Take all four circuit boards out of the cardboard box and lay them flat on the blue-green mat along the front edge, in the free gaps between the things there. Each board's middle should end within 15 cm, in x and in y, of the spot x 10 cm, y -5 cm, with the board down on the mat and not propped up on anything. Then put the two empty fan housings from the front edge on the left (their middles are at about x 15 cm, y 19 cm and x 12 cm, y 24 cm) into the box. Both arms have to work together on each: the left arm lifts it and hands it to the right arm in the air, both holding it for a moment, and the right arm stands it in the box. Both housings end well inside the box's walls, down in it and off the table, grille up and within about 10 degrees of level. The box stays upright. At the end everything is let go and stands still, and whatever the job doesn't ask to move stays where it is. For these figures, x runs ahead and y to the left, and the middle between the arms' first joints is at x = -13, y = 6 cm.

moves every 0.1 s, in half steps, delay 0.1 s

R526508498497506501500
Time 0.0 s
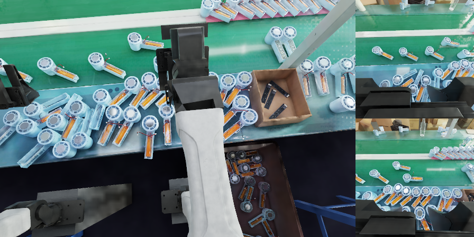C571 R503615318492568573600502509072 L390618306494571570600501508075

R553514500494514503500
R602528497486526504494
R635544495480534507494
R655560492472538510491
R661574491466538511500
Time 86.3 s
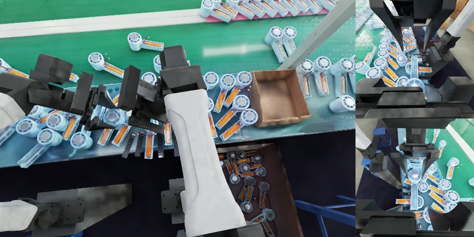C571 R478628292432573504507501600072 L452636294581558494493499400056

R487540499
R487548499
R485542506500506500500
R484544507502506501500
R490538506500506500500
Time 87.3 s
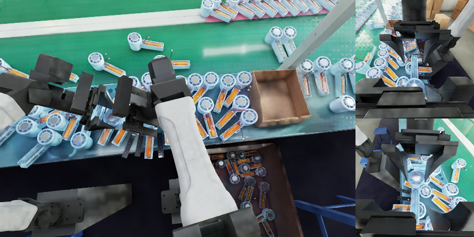C571 R471636292430572503505500600072 L452636294581558494493499400056

R498530503497506496500
R501528503498506495500
R506526501498506495500
R509526500498506495460
R510524499497508494460
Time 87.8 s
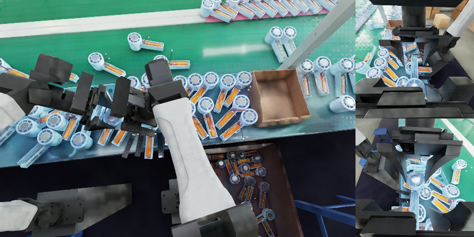C571 R470638292430571503505500600065 L452636294581558494493499400056

R512524500497508494460
R511518501498506495462
R510512503500504496476
R510508503500504496478
R508506502500502496478 L501496498
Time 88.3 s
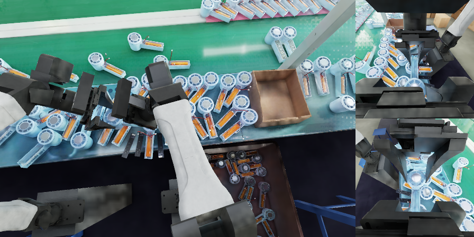C571 R470640292430571503506501600023 L452637294581559494494498400056

R507506499500502496478 L501496498
R507506499 L501496498
R507506499 L501496498
R507504499 L501494498
R507504499 L502494497
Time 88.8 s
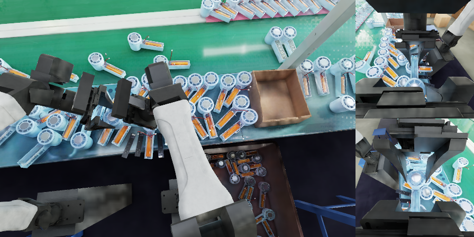C571 R469640292430571504506501600023 L451637294580559494494499400056

R507504499 L504494497
R505504498 L504496497
R505504498 L501496498
R505504498 L501496498
R507504499 L501496498
R505504498 L504496497
R505504498 L504496497
R505504498 L502496497
R505504498 L501496498
R505504498 L501496498499500497519
R505504498 L501496498499500497519
R505502498 L501496498499500497516
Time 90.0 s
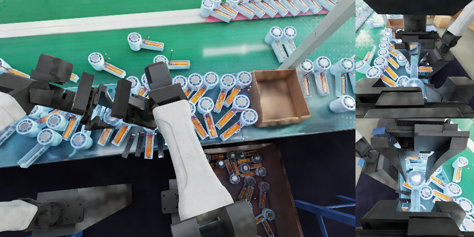C571 R471641292433574505508500600023 L452636294581558493493498400067

R489486496500496509490 L496502503
R479480497498494515490 L494506503503498506500
R479480497498494515490 L494506503503498506500
R479480497498494515490 L493506505503498506500
R480480498499494513490 L493508505502498505500
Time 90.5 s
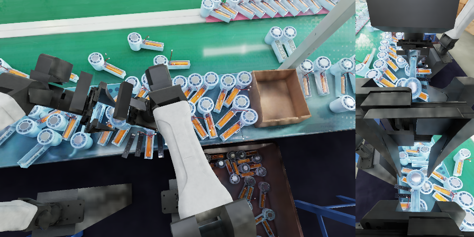C571 R473643292436577505509501600023 L453635293583556493492498400074

R481482501500496512490 L493510505502498505500
R486484504501498510490 L473494503
R491488504502498505490 L454476504
R519488506 L432468499499484502500
R548488508 L421460495502472501500
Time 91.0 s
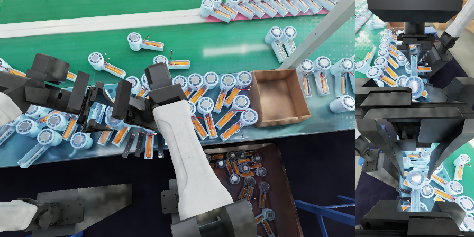C571 R471641292432573504507502600023 L449635294581558494495498400074

R594486511500508500490 L422480475500448500500
R623488509498512499490 L428508460493428501500
R648494509495532497490 L435532461489408499500
R656498507495546497490 L434530484495394497500
R661500507493560496490 L431526501499384497500
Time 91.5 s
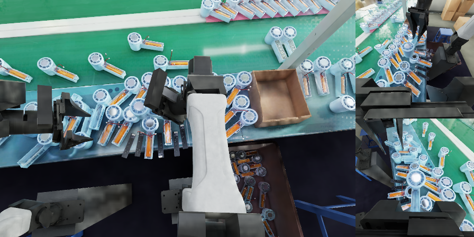C571 R494637298433572517524499597023 L433634285576560525531499405074

R661500511494566499490 L426520505502378497500
R660498520495570497490 L423522503501376494500
R663500524495572497490 L421528495499376493500
R665502528492576498490 L428546485498386492500
R675502535496580495490 L429562479497394494500
